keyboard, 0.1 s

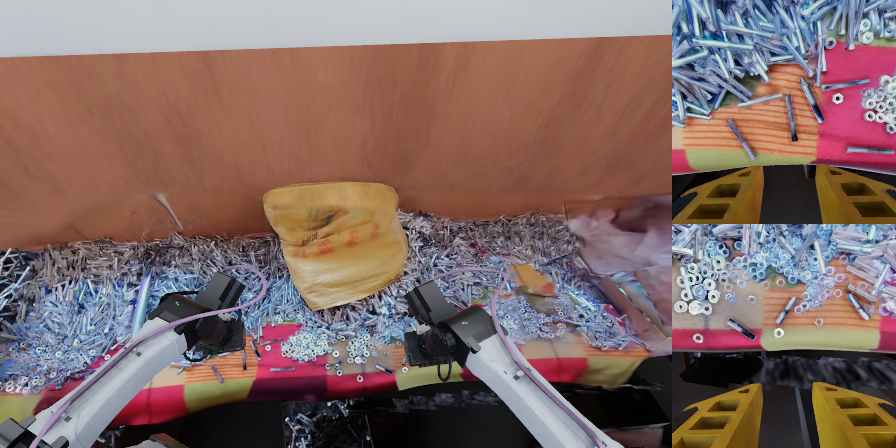R 194 711 289, -2 96 27, 99 -2 14, 30. L -241 736 321, -1 96 27, 99 -3 14, 30. Camera 1189, 1 73 69, 100 -1 0

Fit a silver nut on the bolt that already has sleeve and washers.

R> a12 f10 s1 q1 x1 L> d7 f10 s3 k1 q1
